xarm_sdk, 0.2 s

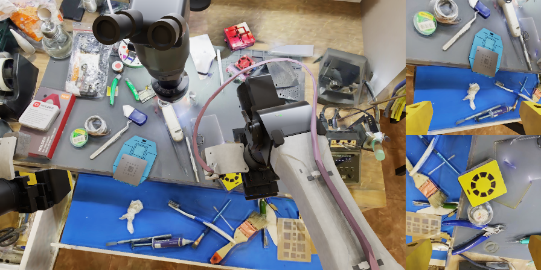R 322 -100 135, 5 8 -100, 96 27 7, 81. L 244 271 167, 54 -34 -77, 3 -90 43, 75. Camera 128 -30 761, 37 5 -93, 12 -99 0
right.set_servo_cartesian([322.1, -99.6, 134.9, 175.8, -3.7, 106.2])
right.set_gripper_position(732)
left.set_servo_cartesian([244.3, 270.7, 167.1, 150.8, -28.6, 17.2])
left.set_gripper_position(675)

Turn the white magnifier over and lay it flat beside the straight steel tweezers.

right.set_servo_cartesian([327.0, -85.9, 106.0, 178.5, -1.3, 118.0])
right.set_gripper_position(728)
left.set_servo_cartesian([247.3, 269.4, 175.9, 150.0, -30.0, 17.0])
left.set_gripper_position(669)
